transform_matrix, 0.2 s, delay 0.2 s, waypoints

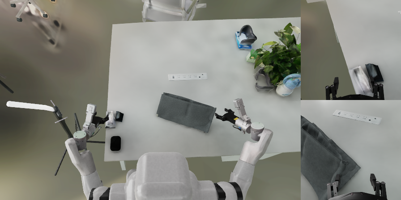R 455 -415 122, 70 37 -61, 42 -91 -7, 69. L 465 333 122, 78 -22 -59, -27 -96 -1, 70. Camera 3 47 1225, 45 -2 -89, -4 -100 0
right matrix: 0.582 0.417 0.699 0.455 0.204 -0.906 0.370 -0.415 0.787 -0.073 -0.612 0.122; gripper: 0.069
left matrix: 0.566 -0.274 0.778 0.465 -0.169 -0.962 -0.216 0.333 0.807 -0.009 -0.591 0.122; gripper: 0.070

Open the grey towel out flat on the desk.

right matrix: 0.518 0.654 0.552 0.468 0.437 -0.757 0.486 -0.392 0.735 -0.010 -0.678 0.188; gripper: 0.050
